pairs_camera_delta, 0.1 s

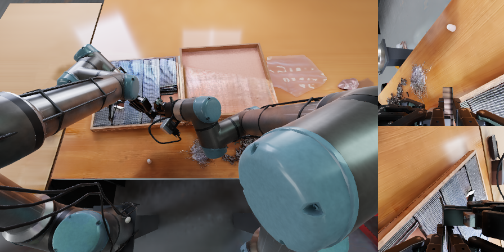R -125 -58 784, -59 -4 80, -62 -62 -49, 8. L -150 -45 778, 62 62 48, -59 -3 80, 16. Camera 787, -2 -42 -91

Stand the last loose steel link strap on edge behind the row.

R: position x=+0 y=+0 z=+1 rotation rx=-0.4 ry=+0.0 rz=+0.0 grip=-8 | L: position x=+0 y=+1 z=-1 grip=-16
